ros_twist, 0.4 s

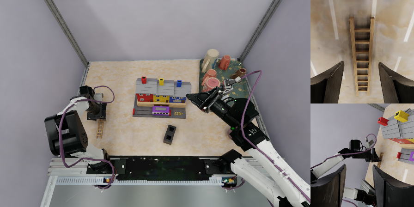R 229 -107 322, 75 66 -1, 27 -31 -91, 42. L 265 383 23, 22 3 -97, 4 -100 -2, 54. Camera -110 21 863, 50 3 -87, 0 -100 -3

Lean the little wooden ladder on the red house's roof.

right_twist: {linear: {x: 0.000, y: 0.000, z: 0.000}, angular: {x: 0.00, y: 0.00, z: 0.00}}
right_gripper: {position: 0.042}
left_twist: {linear: {x: -0.010, y: -0.001, z: -0.022}, angular: {x: -0.02, y: 0.08, z: 0.00}}
left_gripper: {position: 0.054}
